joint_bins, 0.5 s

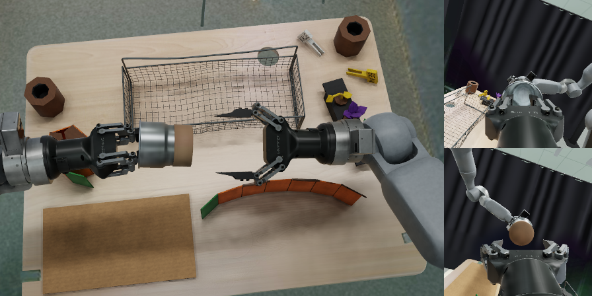R joints -57 65 3 77 28 33 -70, 393 22 252, 5 99 14, 95 -9 29, 90. L joints 55 -36 4 -83 -58 3 70, 398 104 272, 5 -100 -7, -93 -7 37, 37. Camera 100 46 1077, 33 -4 -94, -11 -99 0

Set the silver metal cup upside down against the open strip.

129 138 124 129 121 127 136 226 128 128 128 128 128 128 128 140
